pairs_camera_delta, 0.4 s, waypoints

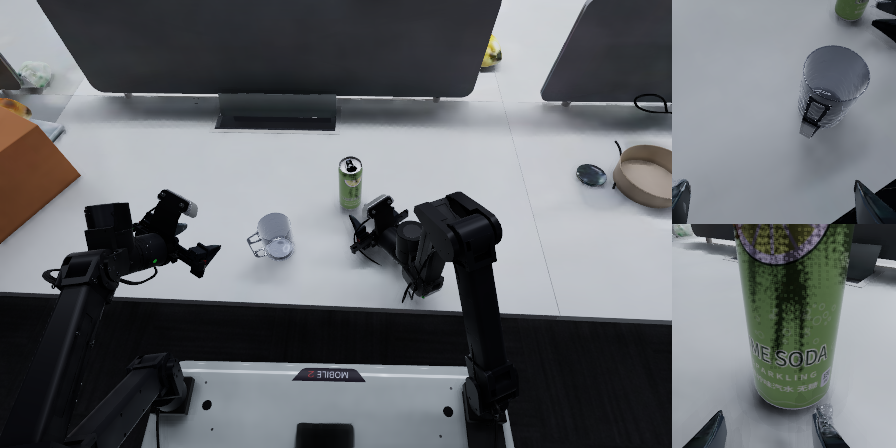R 62 -25 984, -59 -56 59, 80 -51 32, 47. L -270 28 774, 43 -17 89, 84 43 -32, 88. Camera 833, -3 -55 -83

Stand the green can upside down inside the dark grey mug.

R: position x=+0 y=+0 z=-1 rotation rx=+0.1 ry=-0.1 rz=+0.2 grip=+39 | L: position x=+2 y=-1 z=-2 rotation rx=+0.3 ry=+0.5 rz=+0.3
